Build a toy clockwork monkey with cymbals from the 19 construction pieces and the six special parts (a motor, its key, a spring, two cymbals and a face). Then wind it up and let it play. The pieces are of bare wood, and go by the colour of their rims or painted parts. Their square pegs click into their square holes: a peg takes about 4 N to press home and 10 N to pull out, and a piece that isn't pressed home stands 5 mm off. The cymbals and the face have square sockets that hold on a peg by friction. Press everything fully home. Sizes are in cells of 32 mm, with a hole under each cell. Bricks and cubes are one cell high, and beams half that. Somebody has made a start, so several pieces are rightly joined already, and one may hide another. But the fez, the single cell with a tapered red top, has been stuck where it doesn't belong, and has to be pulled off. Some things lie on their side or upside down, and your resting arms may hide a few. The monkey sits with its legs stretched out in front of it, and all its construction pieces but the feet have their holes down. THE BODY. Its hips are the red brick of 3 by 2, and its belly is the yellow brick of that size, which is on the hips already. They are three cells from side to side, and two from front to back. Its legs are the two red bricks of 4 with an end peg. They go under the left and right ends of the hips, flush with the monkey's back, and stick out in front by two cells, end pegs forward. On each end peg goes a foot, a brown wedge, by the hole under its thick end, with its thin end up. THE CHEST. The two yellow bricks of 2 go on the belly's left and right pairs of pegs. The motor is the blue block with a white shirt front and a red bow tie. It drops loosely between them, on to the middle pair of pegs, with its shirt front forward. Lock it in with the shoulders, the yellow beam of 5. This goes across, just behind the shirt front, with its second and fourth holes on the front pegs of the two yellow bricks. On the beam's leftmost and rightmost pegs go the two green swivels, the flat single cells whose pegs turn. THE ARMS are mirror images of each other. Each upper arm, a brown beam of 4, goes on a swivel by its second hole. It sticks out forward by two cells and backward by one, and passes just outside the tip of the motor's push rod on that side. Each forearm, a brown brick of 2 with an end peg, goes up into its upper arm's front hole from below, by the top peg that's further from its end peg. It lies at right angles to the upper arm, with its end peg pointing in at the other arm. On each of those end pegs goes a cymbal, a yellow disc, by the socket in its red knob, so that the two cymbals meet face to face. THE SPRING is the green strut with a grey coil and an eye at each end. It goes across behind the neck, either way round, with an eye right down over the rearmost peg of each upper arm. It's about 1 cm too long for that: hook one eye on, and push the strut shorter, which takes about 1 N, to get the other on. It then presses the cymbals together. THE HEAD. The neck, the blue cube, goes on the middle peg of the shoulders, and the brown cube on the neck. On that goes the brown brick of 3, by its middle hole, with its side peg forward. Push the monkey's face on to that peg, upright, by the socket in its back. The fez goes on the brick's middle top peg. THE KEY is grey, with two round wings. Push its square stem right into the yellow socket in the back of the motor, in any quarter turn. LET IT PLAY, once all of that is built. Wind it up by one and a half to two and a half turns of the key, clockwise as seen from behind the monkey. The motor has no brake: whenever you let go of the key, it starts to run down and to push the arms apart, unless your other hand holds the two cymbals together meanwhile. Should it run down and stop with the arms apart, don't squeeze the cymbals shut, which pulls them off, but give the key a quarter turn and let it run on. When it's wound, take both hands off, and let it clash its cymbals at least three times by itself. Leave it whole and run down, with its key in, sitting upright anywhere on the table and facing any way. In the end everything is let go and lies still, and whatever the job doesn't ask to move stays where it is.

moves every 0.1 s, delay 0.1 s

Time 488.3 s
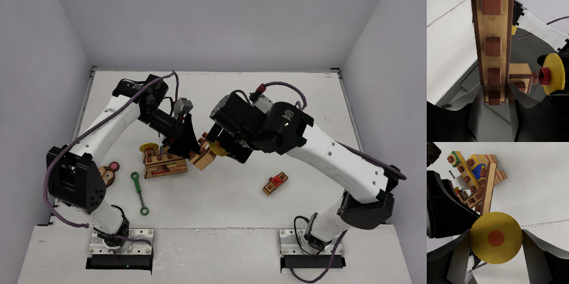C561 R505666340475582552581547465063 L491678338581551473557419516032

R500497496503500503490
R500496495503500503490
R500495495502500503490
R499496495501499503490
R499496495500499503490
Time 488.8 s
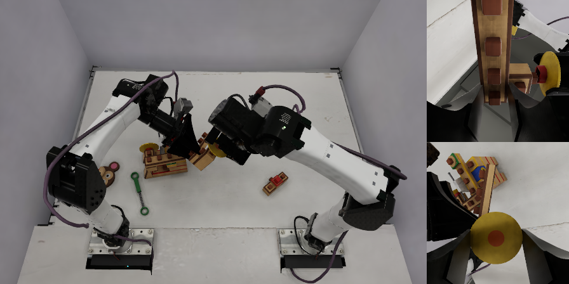C561 R505667340476580554581548465063 L491678338581552473557419516032

R499496495500499503490
R499496495
R499496495
R499496495
R499496495
R499497495
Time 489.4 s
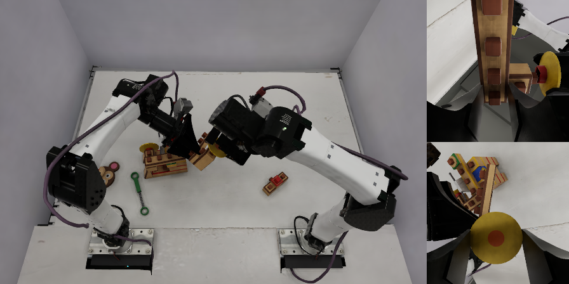C561 R505667339475580555580549465063 L491678338581552473557419516032

R500497497
R501498498
R501498499
R502499500
hold
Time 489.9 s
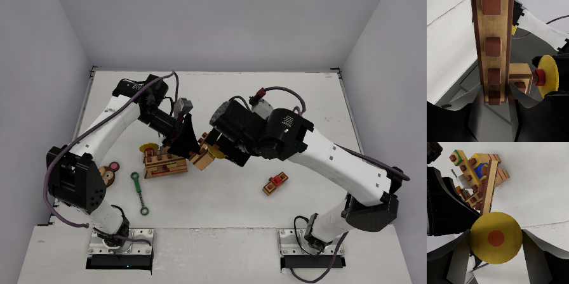C561 R504666338473580554580550466063 L491678338581551472556419516032

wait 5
R499502500
R498503499
R498504499
R497506500
R497507501
R496506501
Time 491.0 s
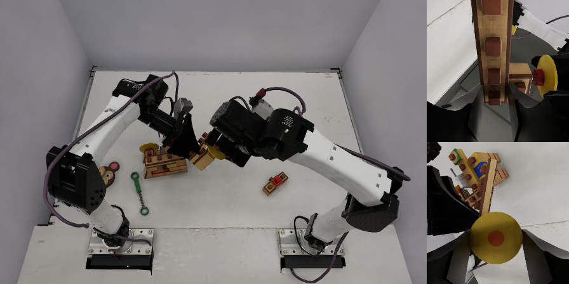C561 R504667338473580554580550466063 L491678338581551472556419516032

R496507500
R496508499
R495509498499499499490 L501497500499500499490
R495511496498499498490 L502493500499500497490
R494513494497498497490 L504490499499500495490
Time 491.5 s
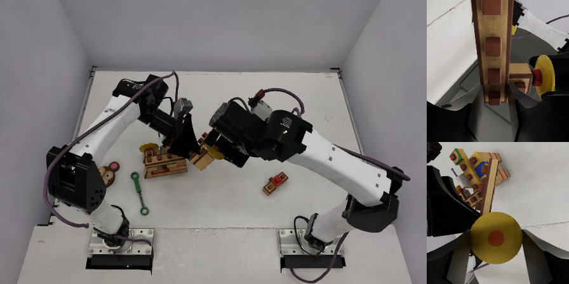C561 R504667338473579554579551466063 L491678338581551472556419516032

R493515493496497497490 L505487499498500493490
R493515493496497497490 L505487499498500494490
R494515494496498497490 L504488500499500494490
R496512496497499497490 L502491501499499496490
R497510498498500497490 L501495502500499498490
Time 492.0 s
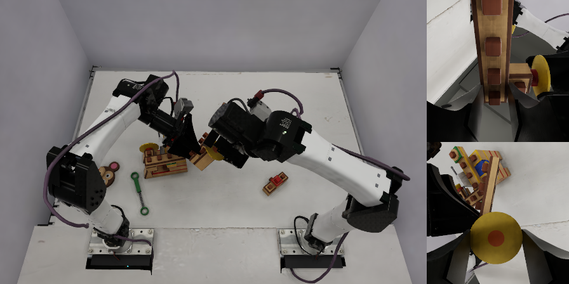C561 R503668338472580554579551466063 L491677338582550472556418516032

R499508500499500498490 L500497502
R499508500 L499497502500499499490
R499506502500501498490 L498500502500499500490
R500504503501501498490 L497503502500499502490
R500504503 L498502502
R500504503 L498502502
R500504503 L498502502
R500504503 L498502502
R500504503 L498502502
R500504503 L498502502
R500504502 L498502502
R500504502 L498502502
R500504502 L498502501
R500503502 L499502501
R500502502
R501501502
hold
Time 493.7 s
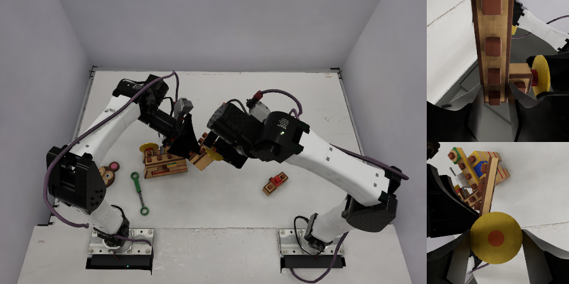C561 R503669338473580554580550466063 L491678338581552472557419516032

hold
hold
R501500501500501500514
R501500500500501500514
R500500500500500500514
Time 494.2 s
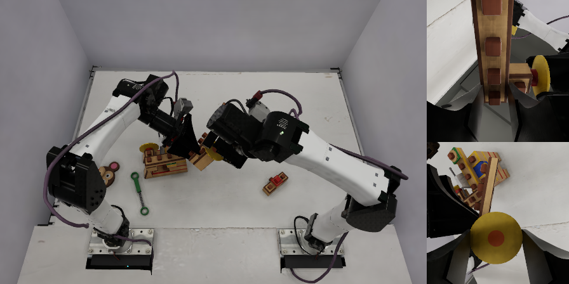C561 R503669339474579555580550466075 L491678338581552472557419516032

R499500498
R499501497
R499501497
R498501496
R500493490 L499501497503502499490
R503484484 L498503493506504499490
R507478480496498502500 L495506487511508499490
R508472476495497504500 L492510481516512499490
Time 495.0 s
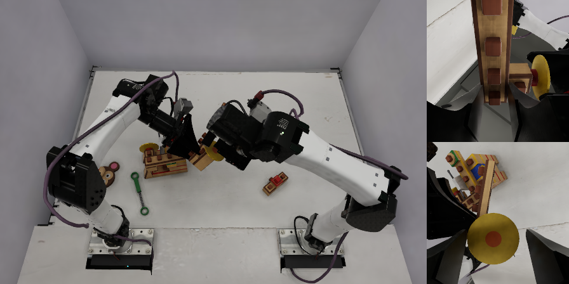C561 R504667336475580555580549466077 L491679338581552472557419514032

R507490482489495506500 L489513476521515499490
R505510486484493508500 L487513473524517499490
R504522489480490511500 L486514473526518498490
R502524493480488514500 L486516475526519498490
R494515492482485520476 L485518476525519499490
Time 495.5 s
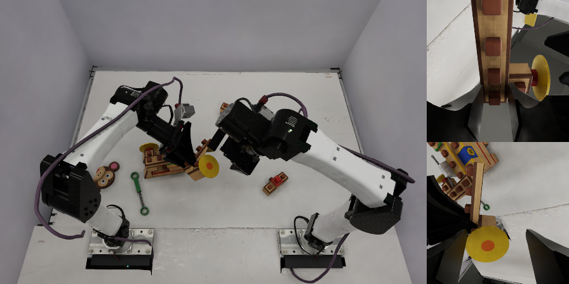C561 R509674333471588537580544459077 L487683330578556471555417487032

R489509491483483523476 L485519478525520499490
R486505491485482525483 L484519479525520499490
R486502492486482526500 L484519480525520499490
R486499492488482528500 L483519481524520499490
R487496492490482529500 L483519481524521499490
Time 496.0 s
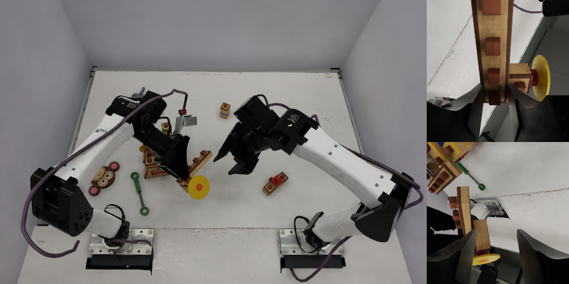C561 R509685333451587511575548455053 L482688323573562470547424456032

R487492492491482530500 L483519483524521499490
R487489492493483531500 L483520483524521499490
R488487492494483532500 L483520485523522499490
R489488492495483532500 L483520486523522499490
R491486491496483533500 L484519488522521499490
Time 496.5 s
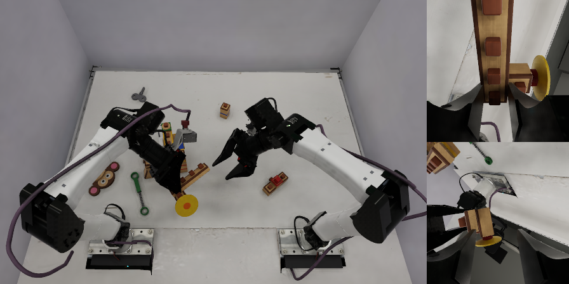C561 R508690332430571491566560455053 L477693317568567471532437430032

R492485492496484534500 L484519488520521500490
R494486491497484534500 L486516491518518500490
R496485491497485533500 L488514493515516500490
R494484489499486531500 L491512495510511500490
R492483488501487528500 L493509496507508501490
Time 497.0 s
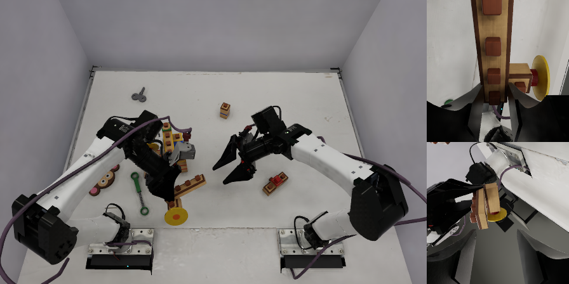C561 R507692329415547477552573456053 L473698314564571471517450415032

R489483490502490522500 L495507497505505501490
R488483492502492516500 L496505497504504501490
R488484493501494512500 L496505497503503501490
R489487492501495509500 L496505497502503501490
R490491491499495507500 L497505497502503501490
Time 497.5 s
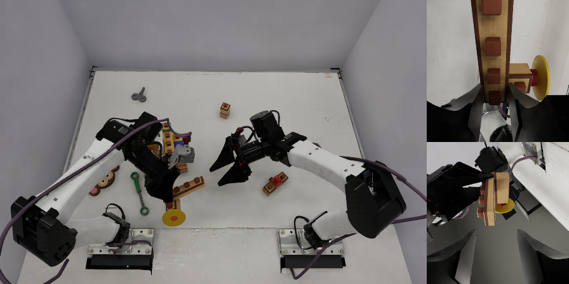C561 R503691328410535474543581460053 L472699314563572471515452413032

R491493492499496506500 L498503498
R493493494499496506500
R496493495500497505500
R498492496500497505500
R498492495500496504500
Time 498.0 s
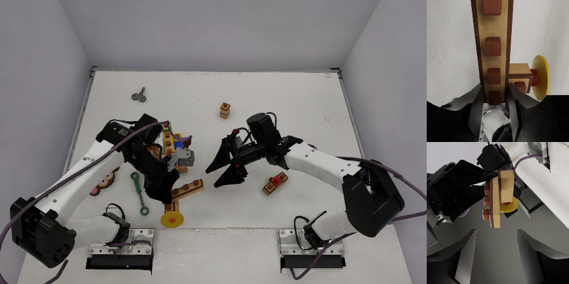C561 R501691327409533474541582459053 L471699314562573471513454412032

R499493495500496504500
R499493494500496504500
R499493495500496504500
R500493496500497503500
R500495497
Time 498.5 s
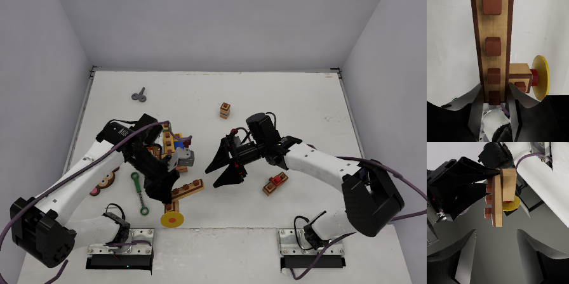C561 R501690326409531472540582460053 L471699314562573471513454412032

R500497499
R500498500
hold
hold
hold
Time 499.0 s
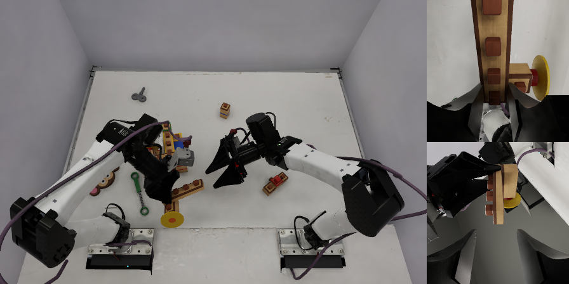C561 R501689326409530470540583461053 L471699314562573471513454412032

R491499501503502500500
R483499501506504501500
R478501499505503501500
R478504500504504500500
R485507503502504499500
R488510504501505498500
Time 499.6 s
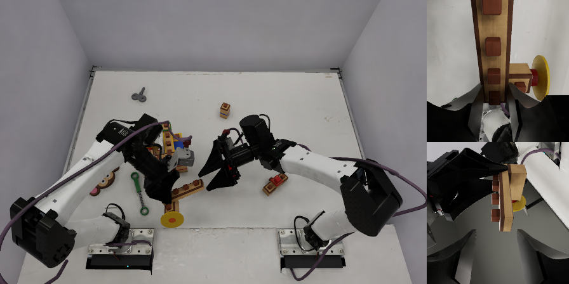C561 R495688323409529469539585464053 L471699314562573471513454412032

R489510503501504498500
R491510503501504498500
R492511502500504498500
R492511502500504498500
R492511502500504498500
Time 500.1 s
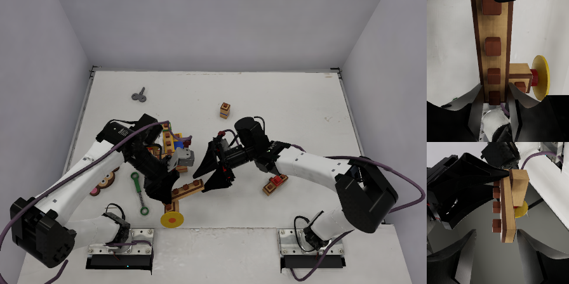C561 R492689322409528470539585464053 L471699314562573471513454412032

R492512500500503497500
R494512500500503497500
R496511501500503497484
R498510503500503498484
R499509504500503498488
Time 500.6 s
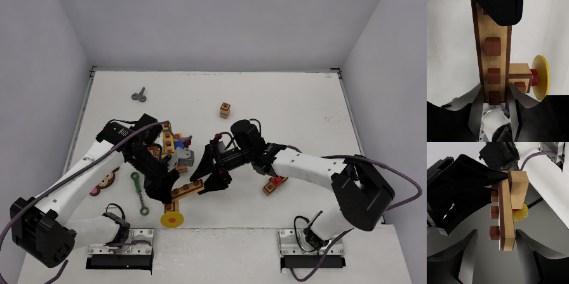C561 R490690321410529469540584463038 L471699314562573471513454412032

R499508504501504498500
R499508504501503498500
R499508504501503498500
R499507503501503498500
R500505503
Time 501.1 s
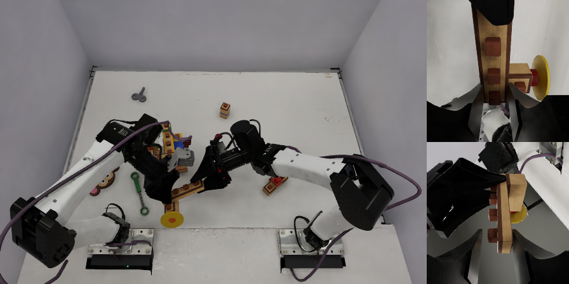C561 R489691321409530470540584463037 L471699314562573471513454412032

R500503502500502499463
R500501501500501500463
R500500500500500500474
R500500500500500500474
R500500500500500500474
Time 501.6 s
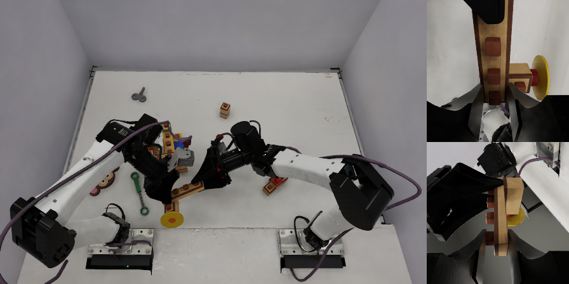C561 R489692322409531472540584462027 L471699314562573471513454412032

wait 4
L500500501500500500514
L500500501500500500505
L501500501500500500505
hold
hold
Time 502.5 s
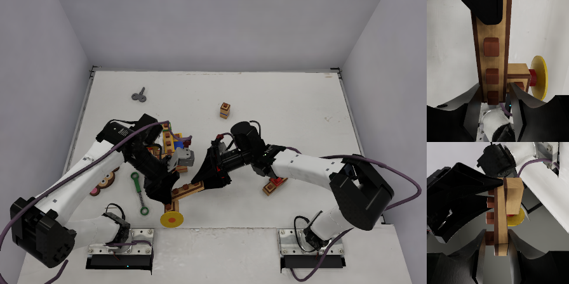C561 R489692322409531472540583462027 L471699314562573471513454412037

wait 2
L493491504
L485483508500499500500
L478473514502500500500
L474466519505501499500
L478472513505504499500
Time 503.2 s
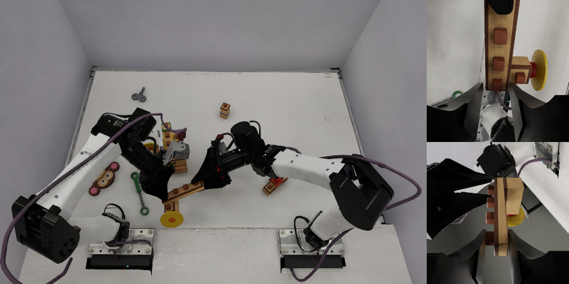C561 R489692322409531472540583462027 L467694319563573474518454413037

L482485507506506502500
L487497503506507505500
L483502510511506511500
L478502521517505515500
R497492507501500502490 L472497530521503518500
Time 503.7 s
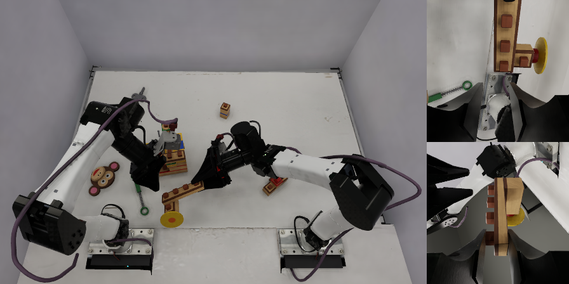C561 R489692322409531472540583462027 L462691322559577477517460410037

R493485514502501503490 L467492536524502519500
R487476524504501505490 L465486538525501518500
R481465532506501508490 L463483538523500517500
R482463534507502508490 L465482534521499516500
R480461540508503509490 L461475535521498516500
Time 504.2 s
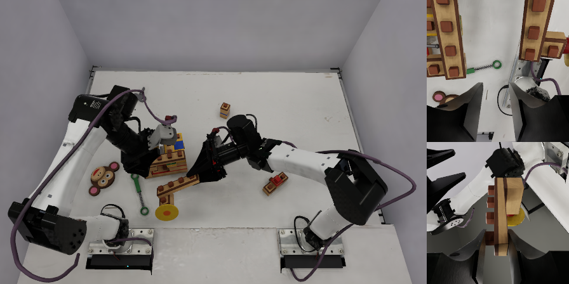C561 R484686329408528474536587465027 L453686333546589498523486404037

R479459545509503510490 L458469536522497517500
R478462549509503510490 L459465536522496515500
R480467549509503510490 L462466532521496514500
R484472544509502510490 L466470527518496513500
R485477543510502510490 L471471525517495512500
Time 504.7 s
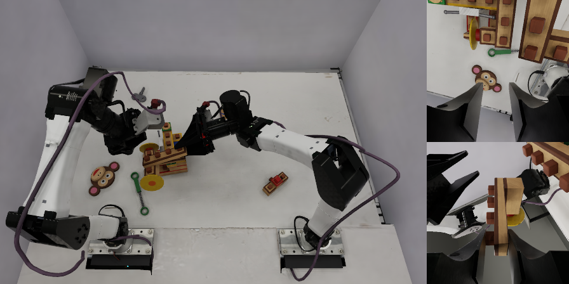C561 R477677343405521478527592471027 L443675344535591520529509405037

R485479545512503511490 L474471526517494511500
R486480547513503512490 L477471526518494510500
R487486548514503512490 L483473528519493509500
R489491549515503513490 L488474531521492508500
R490494547515503512490 L493475532522491507500
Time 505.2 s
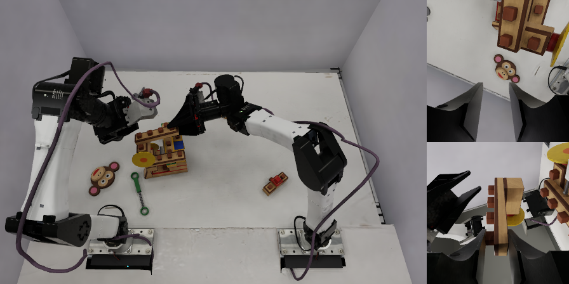C561 R471676359403513481517596478027 L437668351527590535533526409037

R492500546515504512490 L502478531524489505500
R494502545516504512490 L510481530525488503500
R495503542516504512490 L513486527524487502500
R497503537515503511490 L519491529524485500500
R499503531514503510490 L525496531525484499500
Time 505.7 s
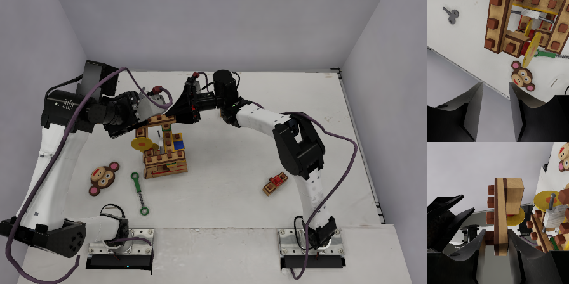C561 R467684376401505484507599489027 L443666357520582553537544418037

R500501525513503509490 L529498530525483498500
R500501518511503507490 L528497528524483497500
R500501514509503506490 L522492527523483495500
R501500511507503505490 L517489525522484495500
R501500511507504504490 L513488522520485495500
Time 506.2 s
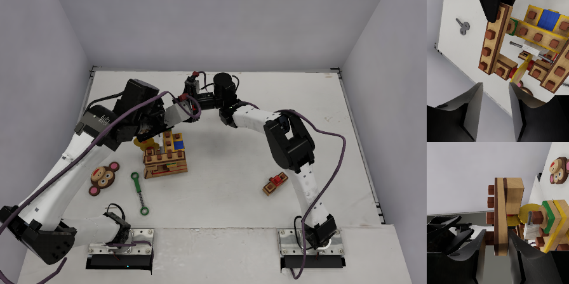C561 R467690380401502484502600495027 L456674362515574565543554428037

R501499511506504503490 L510487519518487495500
R501501511504505503490 L508487517515489495500
R501504511504505502490 L506488516514490496500
R501506511503505502490 L506489515512491497500
R501508511502505501490 L506492513511492498500
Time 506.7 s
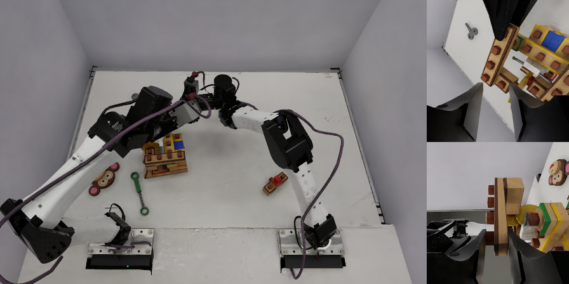C561 R467691379402500483500600498027 L461674364513568572549559436037

R501510511502505501490 L506493513511492498500
R501512512502506501490 L505494512511493498500
R501512512501506500490 L504492512510493498500
R501512512500506500490 L501490512510493498500
R501511511500506499490 L500488511509494498500
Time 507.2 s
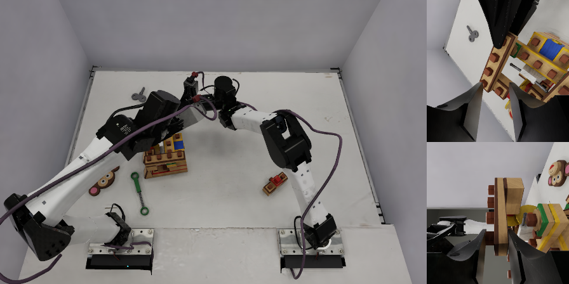C561 R467692379402498482498600500027 L463676365512566574550561438037

R501511511500506499490 L499488510509494498500
R501511511500506499490 L498488509508495498500
R501510511500506499490 L498489509508495498500
R501510511500505499490 L498490508507495499500
R501508510500505499490 L498492506506496499500
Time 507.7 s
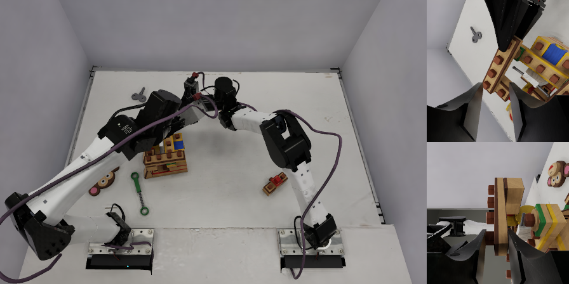C561 R467693379402498483498600500027 L464675366510563577552563442037

R500507509500504499490 L498494504504497499500
R501506509500504499490 L499496502
R500506508500504499490 L499498500
R500505507500503499490
R500504506500503499490
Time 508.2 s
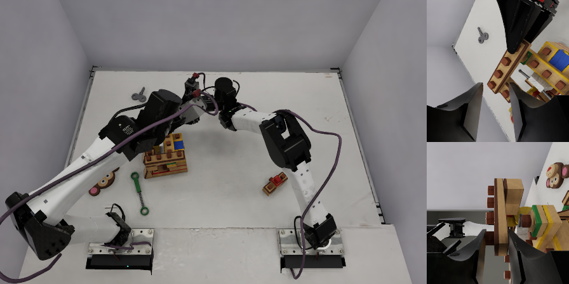C561 R467694380401498484498600500027 L463674368508559580554565446037

R500504505
R500503505
R500503504
R500503503
R501502503
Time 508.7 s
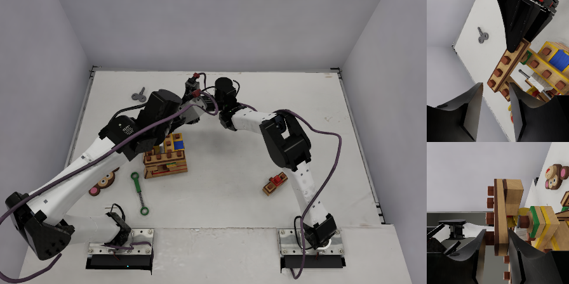C561 R467694381401499485499600500027 L463674368508559580554565446037

R501502502
R501502502
R501501502
R501501502
hold
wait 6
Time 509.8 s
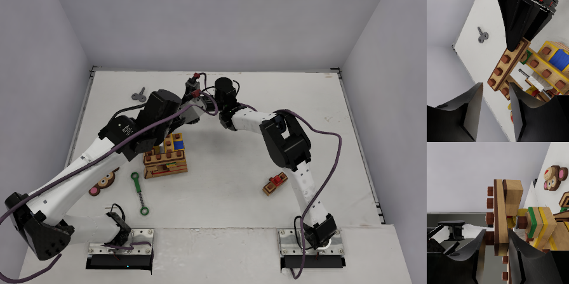C561 R467694381401499486499600500027 L463674368508560580554565446037

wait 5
R500500499501500500490
R500501500
R501502500502501500490
R502503500
R502504499503502500490
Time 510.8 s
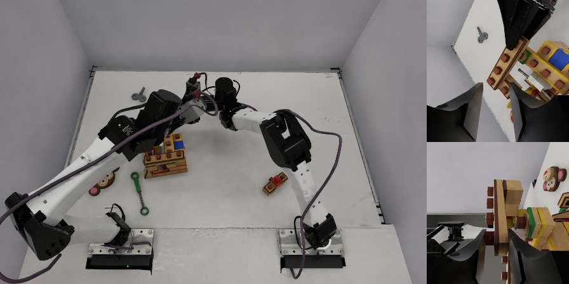C561 R467695382401500487500600500027 L463674367509560580554564446037

R502503499503502500490
R503503499504502500490
R503502499504502499490
R503502499504501499490
R503503499504501499490
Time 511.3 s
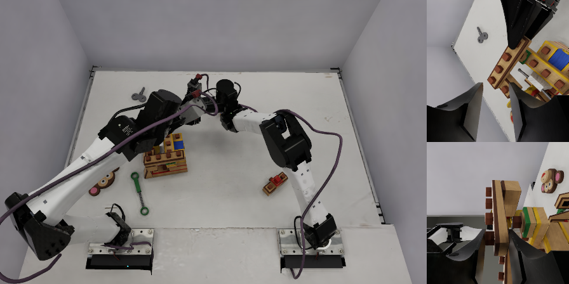C561 R468696382401499489499600501028 L463674367509560580554564446037

R503503499504501499490
R504504499504501499490
R504504499505501499490
R504504499505501499490
R504504499504501499490
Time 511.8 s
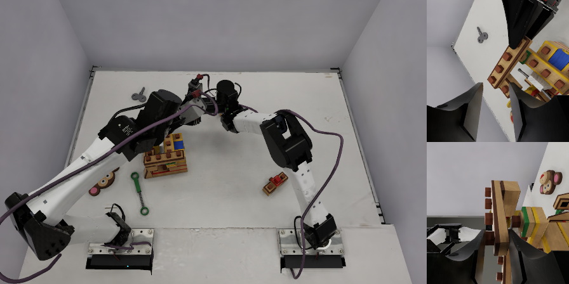C561 R468696382401500490499600503029 L463674367509560580554564446037

R503504499504501499490
R503503499503500498490
R503503499503500498490
R503503499503500498490
R503503499503500498490
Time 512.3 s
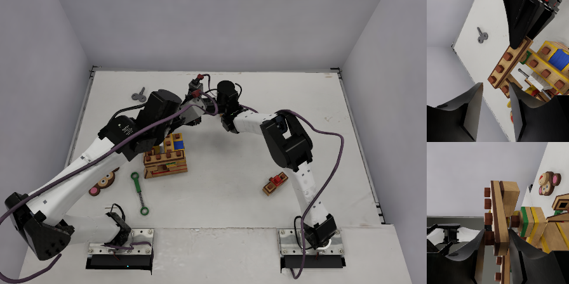C561 R468697382400500491499600504029 L463673367509560580554564446037

R503503499
R503503499
R503503499
R503503499
R503503499
R503503499
R503503499
R503503499 L500500500500500500540
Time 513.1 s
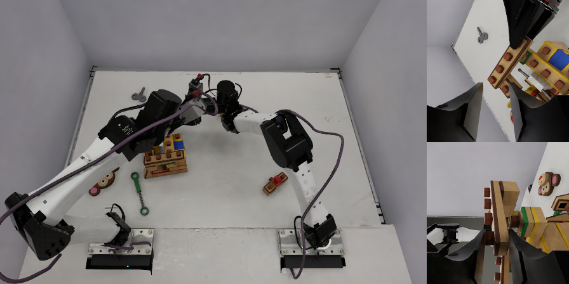C561 R468696382400500491499600504029 L463673367509560580554564446037

R503503499 L500500500500500500540
R503503499 L500500500500500500540
R503503499 L500500500500500500519
R503503499 L500500500500500500514
R503503499 L500500500500500500505
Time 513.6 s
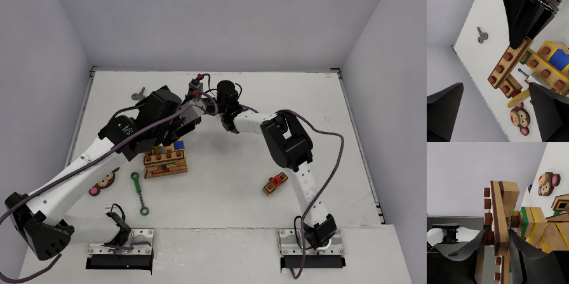C561 R468697382400500491499600504029 L463673367509560580554564446092

R503503499
R503503499
R503503499
R503503499
R503503499
R503503499
R503503499
R503503499
R503503499
R503503499
R503503499
R503503499
R503503499
R503503499
R503503499
R503503499
R502501497
R501500495
R501498493
R501496492
R500494492
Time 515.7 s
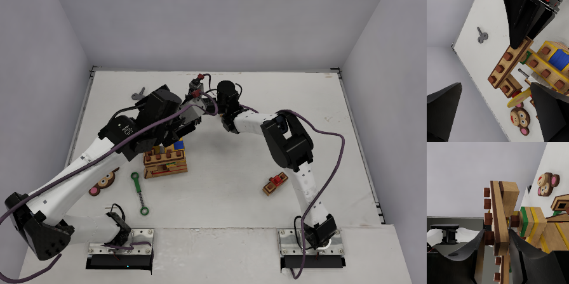C561 R468696381400500492500600505029 L463673367509560580554564446093

R500492491
R500489490
R500487489
R499483488
R499480487501497500490
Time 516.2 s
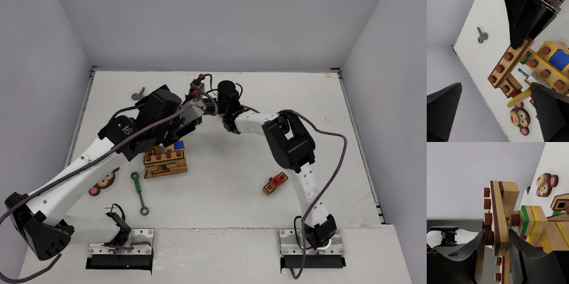C561 R468696381400501493501600505029 L463673367509560580554564446093

R499475487501496500490
R499470487501496501490
R499464487501496501490
R499460487501496502490
R499456486502496503490
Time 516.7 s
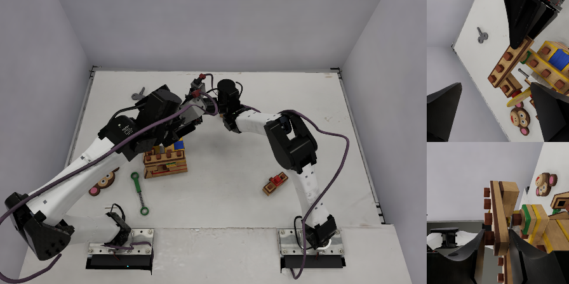C561 R469695381400504494504600503029 L463673367509560580554564446093

R498452486502495503490
R498453486503495504490
R498453486504495505490
R498454486505494506490
R497453486505494506490
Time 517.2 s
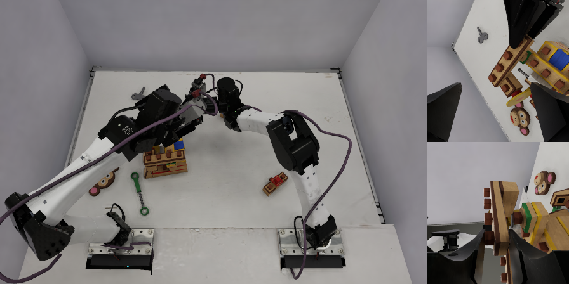C561 R469695381400507495507600501029 L463673367509560580554564446093

R497453486505494506490
R497454486505494506490
R498455486505494507490
R498460487505495507490
R498471487503495505490
